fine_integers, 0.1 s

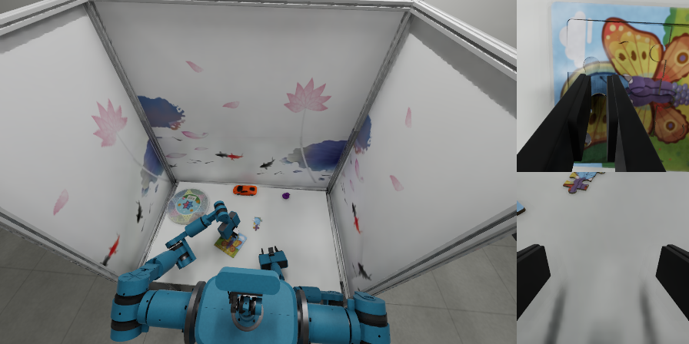R 374 -73 59, 76 19 -63, 25 -97 1, 72. L 454 143 40, -11 -23 -97, -90 44 0, 10. Camera -83 -29 1294, 65 4 -76, 8 -100 1
37374,-7295,5939,-27227,-3455,-13050,7200,45397,14322,3968,15506,-24709,1969,1021

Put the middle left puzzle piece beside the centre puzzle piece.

37371,-7306,5934,-27230,-3452,-13048,7200,46279,13238,4172,15836,-24517,2013,13
